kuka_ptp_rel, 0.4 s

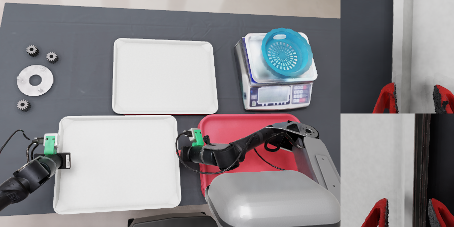R joints 11 162 -47 -49 -85 115, 283 38 92, 20 40 -89, -2 -91 -41, 24. L joints -11 89 -49 40 53 -53, 298 472 90, 34 0 -94, -2 -100 -1, 24. Camera 183 206 1010, 27 -14 -95, -7 -99 13

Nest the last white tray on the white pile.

R: PTP_REL {A1 2.11, A2 -2.54, A3 -1.89, A4 2.32, A5 3.80, A6 -2.48}
R: GRIP(25.5)
L: PTP_REL {A1 -2.24, A2 3.93, A3 -1.39, A4 -0.81, A5 2.89, A6 -1.22}
L: GRIP(24.7)
